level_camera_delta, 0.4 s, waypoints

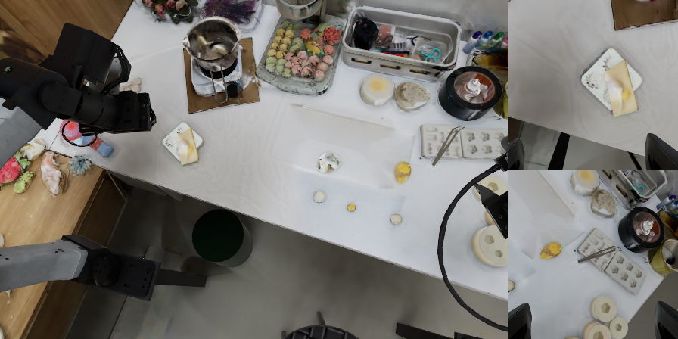R 296 493 154, -10 73 67, 82 -33 48, 81. L -308 562 312, 2 95 32, 100 -2 1, 79. Camera 742, -12 94 33, 99 12 0

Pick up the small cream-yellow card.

R453507514514476490493 L521541497493489501499
